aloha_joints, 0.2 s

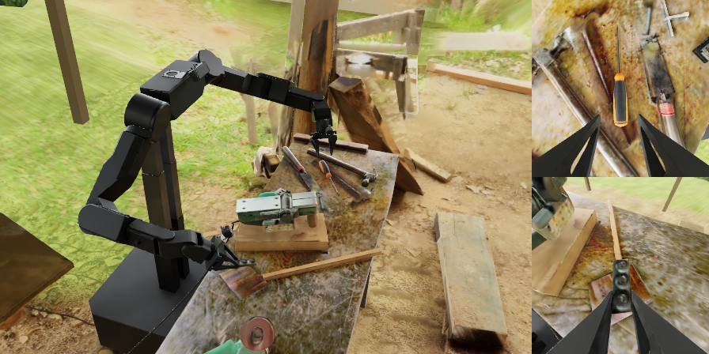R joints 11 44 -13 -93 -44 37 36, 374 -392 90, 71 39 -59, 50 -87 2, 25. L joints 39 -52 -40 65 51 -57 -48, 473 352 77, 25 -43 -87, -86 -51 0, 53. Camera 862 -1469 1219, -28 78 -56, 94 34 0
[0.682, -0.902, -0.693, 1.140, 0.898, -0.989, -0.846, 0.53, 0.197, 0.773, -0.230, -1.630, -0.769, 0.647, 0.622, 0.25]

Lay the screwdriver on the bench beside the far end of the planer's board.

[0.682, -0.902, -0.693, 1.140, 0.898, -0.989, -0.846, 0.54, 0.212, 0.766, -0.228, -1.624, -0.759, 0.647, 0.618, 0.00]
